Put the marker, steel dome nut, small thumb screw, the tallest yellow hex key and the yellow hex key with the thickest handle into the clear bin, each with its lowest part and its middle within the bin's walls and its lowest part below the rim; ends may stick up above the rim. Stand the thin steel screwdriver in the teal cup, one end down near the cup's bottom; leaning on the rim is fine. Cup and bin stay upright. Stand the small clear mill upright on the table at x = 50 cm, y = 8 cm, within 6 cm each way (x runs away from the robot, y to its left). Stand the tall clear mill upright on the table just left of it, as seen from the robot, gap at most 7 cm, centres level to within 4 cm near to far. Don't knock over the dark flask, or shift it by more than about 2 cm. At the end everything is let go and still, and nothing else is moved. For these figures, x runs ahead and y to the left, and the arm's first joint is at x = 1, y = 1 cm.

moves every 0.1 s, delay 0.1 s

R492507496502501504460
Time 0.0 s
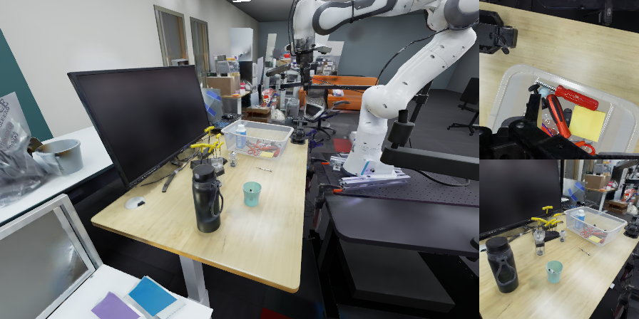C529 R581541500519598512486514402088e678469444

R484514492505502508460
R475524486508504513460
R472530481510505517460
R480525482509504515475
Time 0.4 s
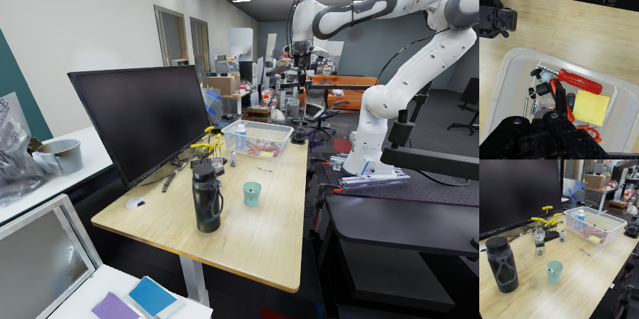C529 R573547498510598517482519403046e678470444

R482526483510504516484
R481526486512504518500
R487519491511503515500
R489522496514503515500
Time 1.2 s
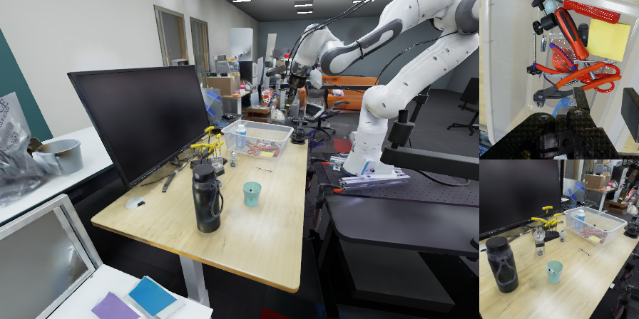C529 R559564496483589543470537412030e679471436

R510519539525501505500
R511511532518501502500
R513507534516501499500
R514504537516500496500
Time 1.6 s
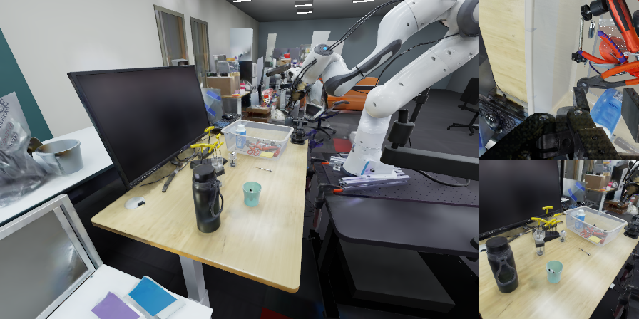C529 R562569507482577561468554422030e673472427

R513504536516500495500e474496488
R515506538515500493500e469494492
R515508539514499492500
R515508539513499492500
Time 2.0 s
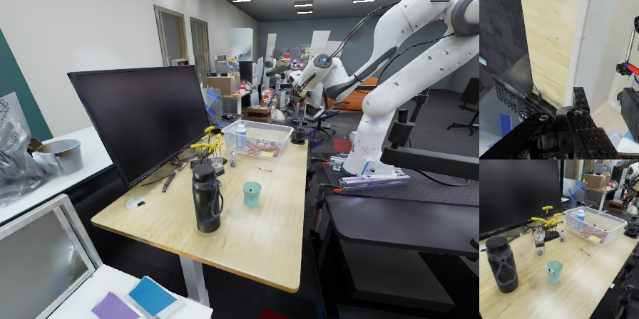C529 R568570519487566574473570433030e665471422

R514509542512499491500
R512509544511499490500
R510509545511499489500
R507511546510499488500
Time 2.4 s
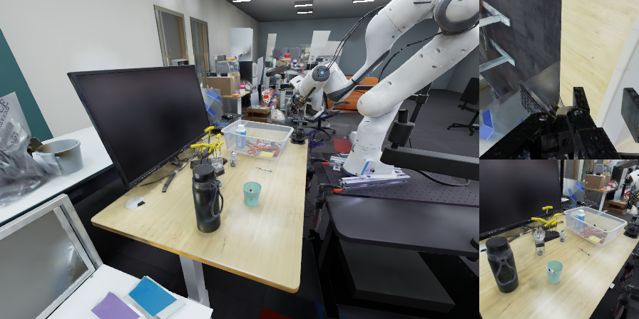C529 R575572531493556582483581443030e655469423

R506514547509499488500
R505516547508498487500
R500513535505499491500
R500515535504499490500
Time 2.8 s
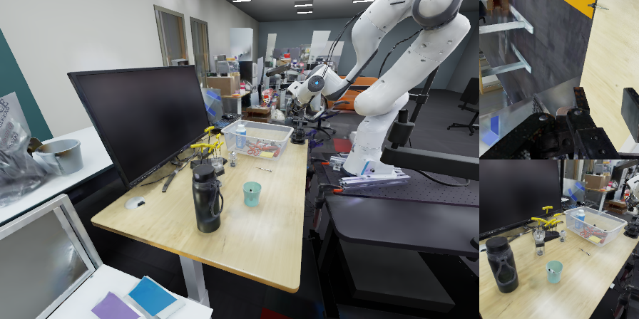C529 R580576544499550587495587450030e645466432

R499516538504498489500
R502518543505497487500
R500516534503498490500
R499520535501498489500
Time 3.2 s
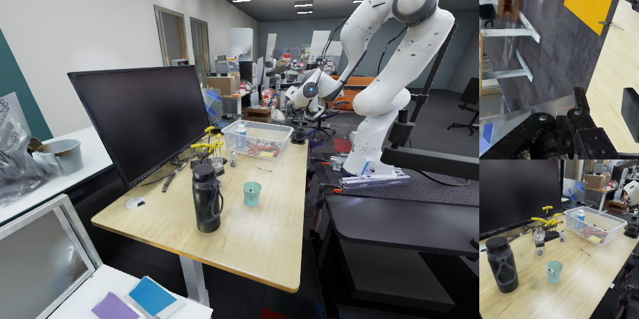C529 R582580554504546589507588454030e639464445

R498522537500497487500
R499523540500496484500
R500528543499495483500
R499532545497495482500
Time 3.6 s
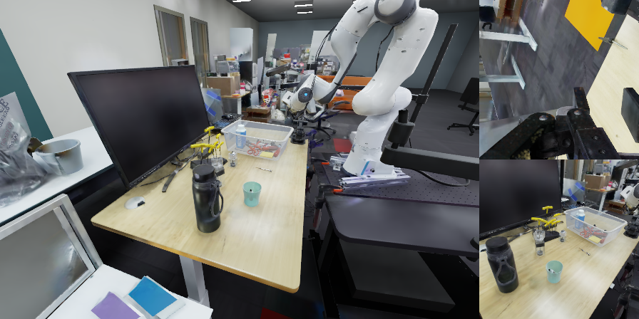C529 R583586563508545589520587454030e634465459

R499530541497496484500
R499531542496496483500
R498531542495495483500
R498528539496495484500
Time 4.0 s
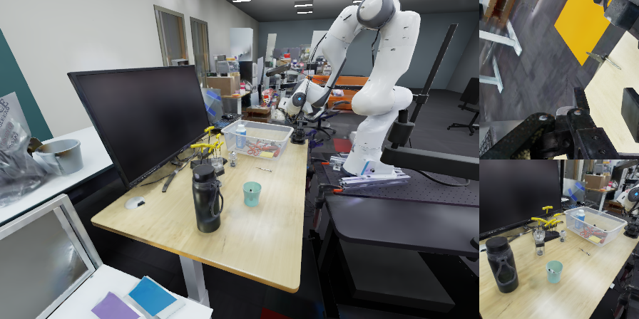C529 R585595573512547587536580451030e630469474

R498529540496495484500
R498531541495495483500
R498525533496495487500
R497525534496495487500e487522534
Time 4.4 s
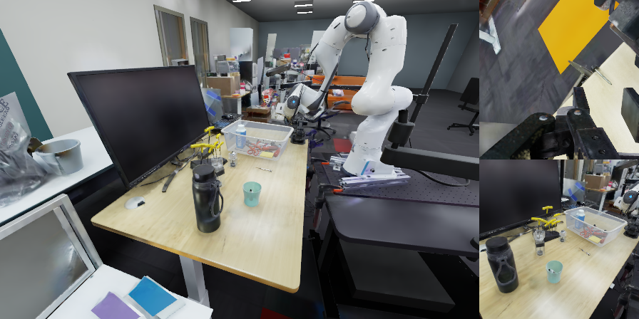C529 R585603583517550585550570449030e627474486

R498526535496495486500e487523533
R497527538496494485500
R494530539495494485500
R494532539494494486500
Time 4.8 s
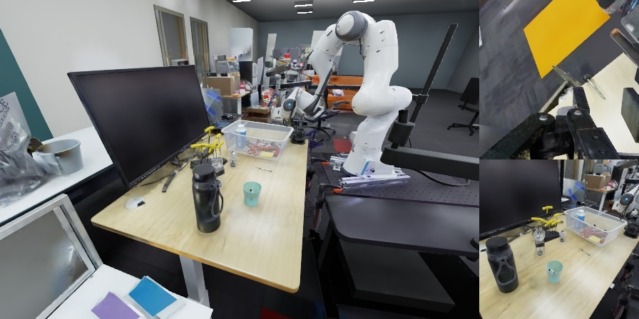C529 R587610593521552583561560448030e625480496

R494534539493494486500
R494534538492493486500
R494534538491493487500
R495530534490493488500
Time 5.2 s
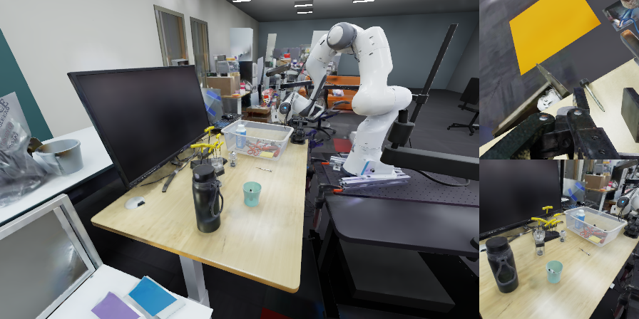C529 R587620603523554581572546449030e623489505

R496527531490492488500
R497522526490492489500
R498519523490492490500
R499516519490492491500
